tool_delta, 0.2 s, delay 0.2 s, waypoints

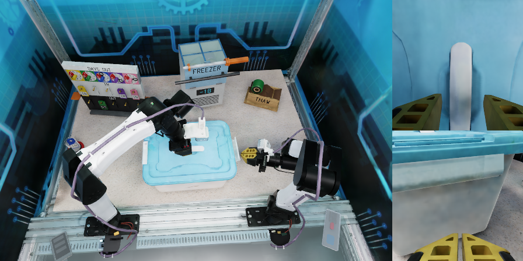R 190 833 408, -96 14 26, 26 -1 97, 0. L -27 729 394, 37 93 3, 8 0 -100, 36. Camera 945, 0 85 53, 100 0 0

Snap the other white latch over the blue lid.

R504500500499500500500 L500500500500500500501
